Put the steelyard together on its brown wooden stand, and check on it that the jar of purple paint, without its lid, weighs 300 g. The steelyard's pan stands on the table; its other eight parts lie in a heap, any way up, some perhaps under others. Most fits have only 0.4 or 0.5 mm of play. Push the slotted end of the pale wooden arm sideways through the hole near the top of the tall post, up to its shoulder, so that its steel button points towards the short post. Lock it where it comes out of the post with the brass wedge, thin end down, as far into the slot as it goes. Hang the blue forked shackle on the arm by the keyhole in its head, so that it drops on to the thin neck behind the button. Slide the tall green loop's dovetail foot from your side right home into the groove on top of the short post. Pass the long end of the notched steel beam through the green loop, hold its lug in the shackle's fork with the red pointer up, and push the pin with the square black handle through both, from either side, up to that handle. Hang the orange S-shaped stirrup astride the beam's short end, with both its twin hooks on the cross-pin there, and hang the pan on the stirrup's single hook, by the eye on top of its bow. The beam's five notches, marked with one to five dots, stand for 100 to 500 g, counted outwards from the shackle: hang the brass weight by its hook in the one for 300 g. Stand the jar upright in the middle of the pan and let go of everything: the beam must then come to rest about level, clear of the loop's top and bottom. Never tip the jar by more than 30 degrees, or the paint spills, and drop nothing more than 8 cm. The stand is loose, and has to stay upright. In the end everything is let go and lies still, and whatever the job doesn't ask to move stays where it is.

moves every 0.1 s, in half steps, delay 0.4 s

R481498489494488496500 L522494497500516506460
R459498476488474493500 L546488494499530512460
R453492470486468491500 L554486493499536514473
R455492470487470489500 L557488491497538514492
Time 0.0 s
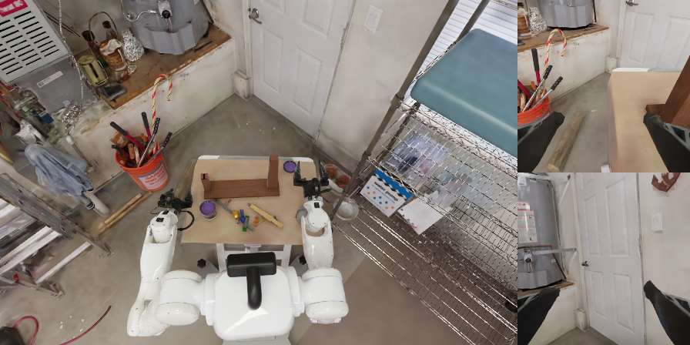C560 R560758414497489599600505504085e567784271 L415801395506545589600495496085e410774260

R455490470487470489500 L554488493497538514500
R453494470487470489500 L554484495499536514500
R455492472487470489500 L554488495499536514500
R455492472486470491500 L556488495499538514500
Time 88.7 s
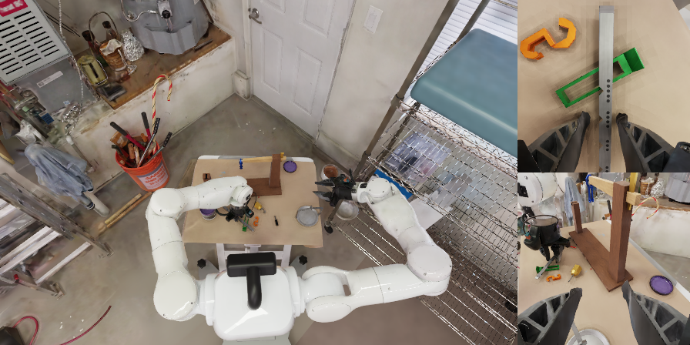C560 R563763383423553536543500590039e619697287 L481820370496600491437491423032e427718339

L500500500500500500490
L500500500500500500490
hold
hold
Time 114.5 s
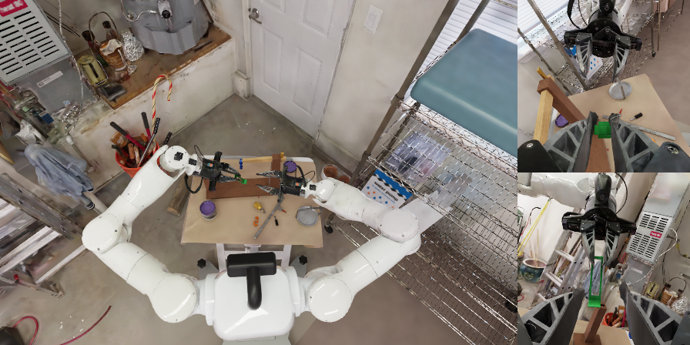C560 R503741380402501518517464592034e609700314 L484742381583556505486528405018e391710311

R534508498494508498500e524520463 L451534518491488516490
R540512496492508498500e526524457 L441544521489486519490
R522504497496506500500 L463524514493492512490e502506504
R514512499492510500500 L465524514494492510490e504508506
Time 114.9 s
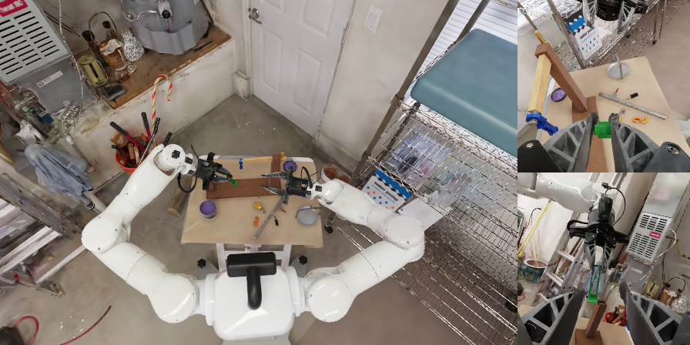C560 R508741379402501519517465592034e612702309 L475749384576565506490520403018e391709311

R514522503488514497500 L455534516489490513490
R518526503486518495500 L443544519487488519490
R510514500492510498500 L465528514493492512490
R510512498490510498500 L465524514493492512490
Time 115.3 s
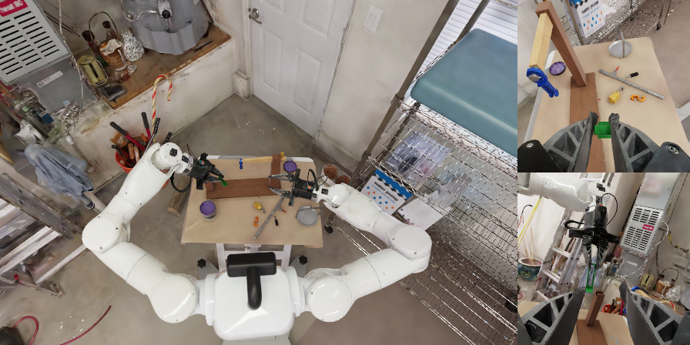C560 R514743379403503525523469592034e616705303 L466756387568573507496514401018e391709311

R514522503486516497500 L453534520491490516490
R516522503486518497500 L447538521489488517490
R520530503482520495500 L460530532491490512490
R522530505482524495500 L472524541496494508490
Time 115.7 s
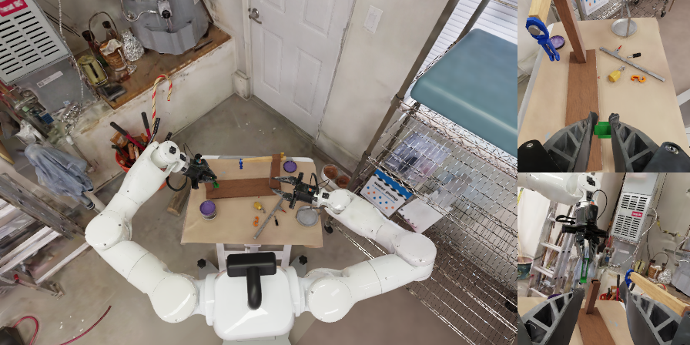C560 R517748380406508534531476592034e618707298 L457763390560580506501507400018e393710313

R514520501488516497500 L483516529
R510518498488514497500 L491508512
R516522505486518497500
R514520501486516497500
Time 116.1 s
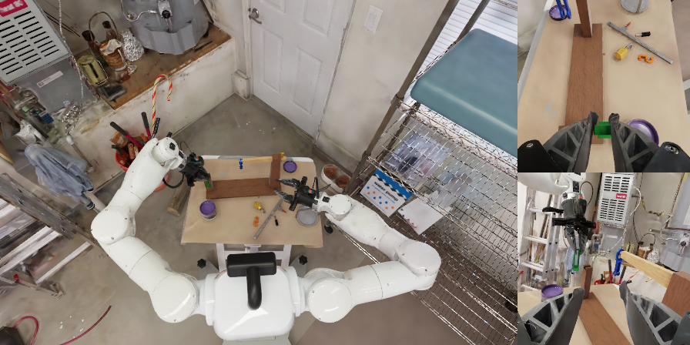C560 R521753381413516546544486589034e620710292 L449769395551586504507501400018e396709317

R508510500492508500500
R506506500494506500500 Le502486500
R508512502494508498500 Le502484500
R508512502494510498500 L496496502
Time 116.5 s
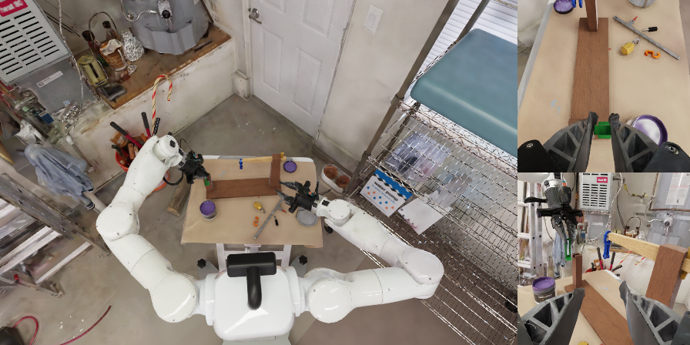C560 R525758382420523555555493583034e621712287 L448771398550586505508501400018e398709319

R508512500492510500500 L500496502
R506510500492508500500
R506510500492508498500
R504506500496504498500
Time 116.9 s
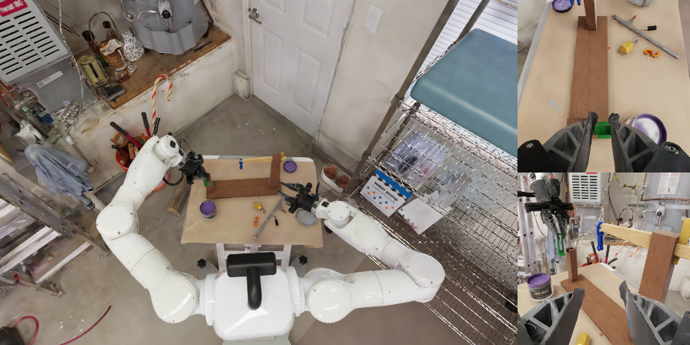C560 R526760382423527558560496580034e622713285 L447771398550586504508500400018e398708320

hold
hold
hold
hold
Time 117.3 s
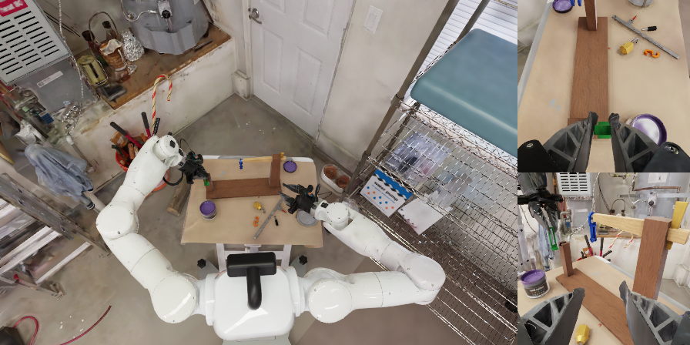C560 R528763382427531561564500577034e622714284 L447771398550586504508500400018e398708320

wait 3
L500500506
L497500512
L497500512
L497502512
L500502506
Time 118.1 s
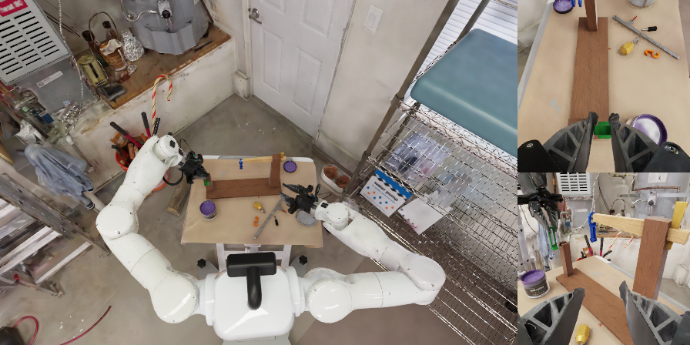C560 R528763382427531561564500577034e622714284 L447771398550586505508501400018e398708320

hold
L500504496
L500504498
L500502498
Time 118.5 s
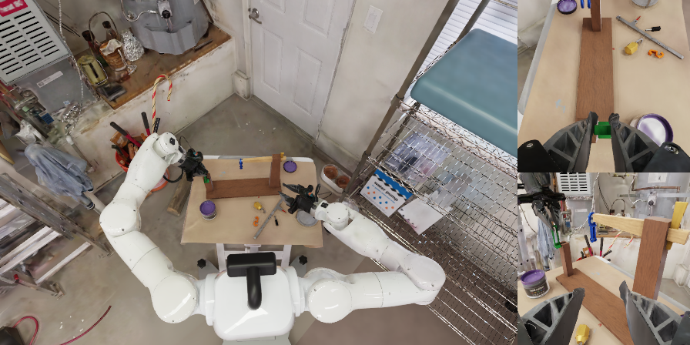C560 R528763382427531561564500576034e622714284 L447770401550586505508501400018e400707322

hold
hold
hold
hold
hold
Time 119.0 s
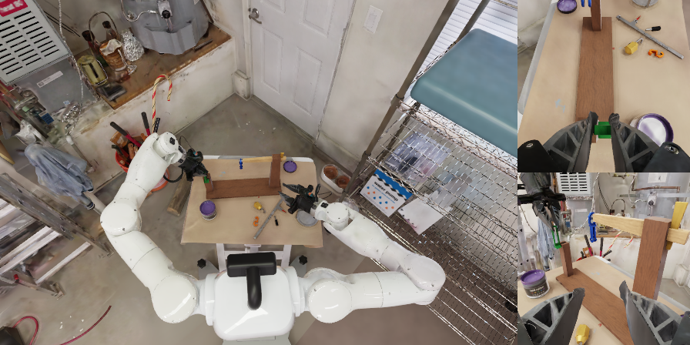C560 R528763382427531561564500576034e622714284 L447770401550586505508501400018e401708322

L500500502
L500500504
L500500506
L500500506
L500500504
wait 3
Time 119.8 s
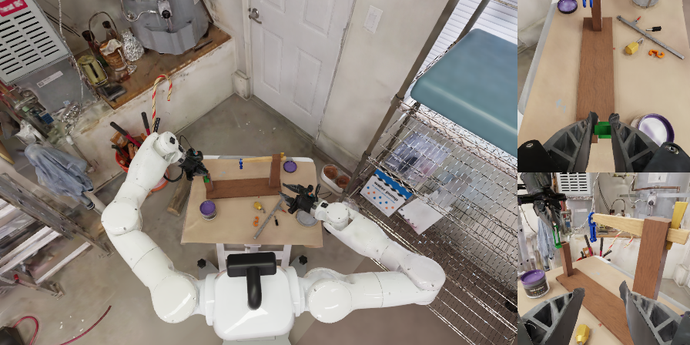C560 R528763382427531561564500576034e622714284 L447770402550586504508500400018e401708322

L500500506
L499500512
L499500512
L499500512
L499500514
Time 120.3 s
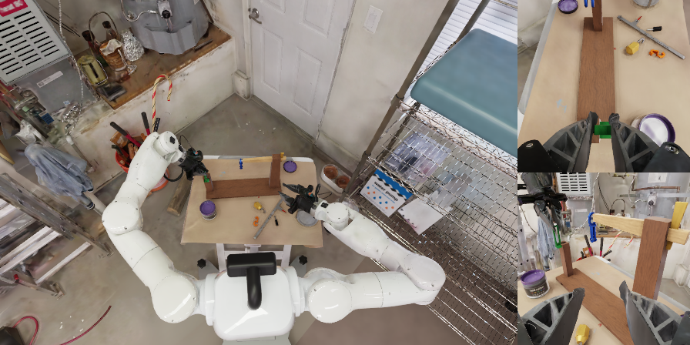C560 R528763382427531561564500576034e622714284 L447770402550586504508500400018e402708323

L499500512
L499500512
L499500514
L499500512e512488509
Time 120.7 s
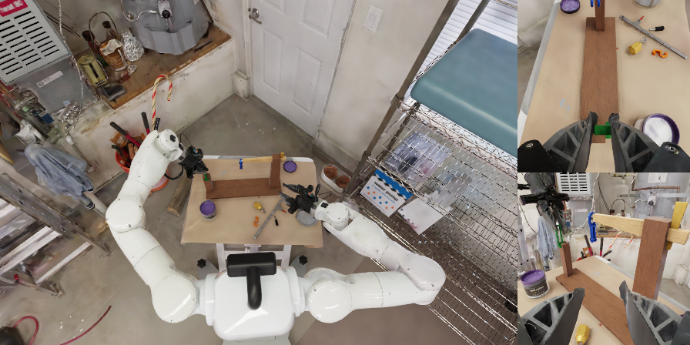C560 R528763382427531561564500576034e622714284 L447771404550586504508500400018e404708325

L500500506e506488502
L500500500
hold
hold
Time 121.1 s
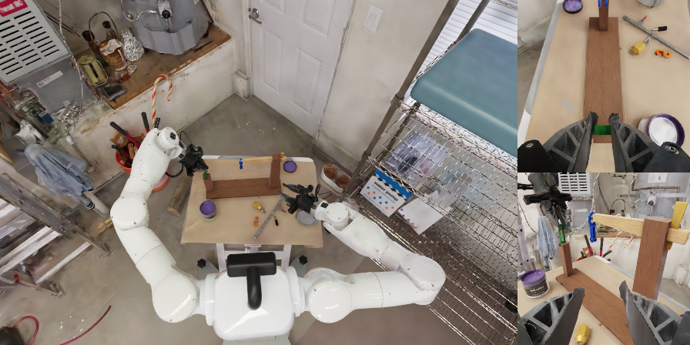C560 R528763382427531561564500576034e622714284 L446771407551586504508500400018e406708327

hold
hold
L500500500500500500514
L500500500500500500513
